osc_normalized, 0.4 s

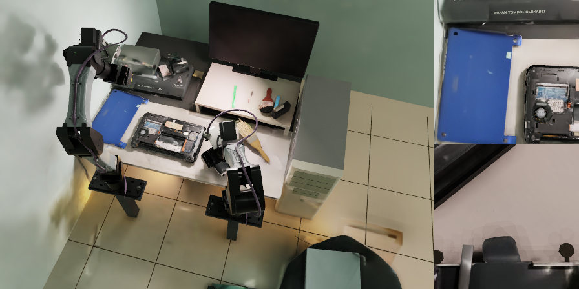R 202 -111 36, 33 39 -86, 76 -65 0, 82. L 275 276 306, 47 -1 -88, 1 -100 1, 94. Camera -473 -274 1284, 49 12 -86, 23 -97 0

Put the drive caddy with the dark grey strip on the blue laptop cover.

[0.018, 0.132, 0.246, 0.042, -0.001, 0.268, 0.12, 0.000, 0.000, 0.000, 0.000, 0.000, 0.000, -1.00]
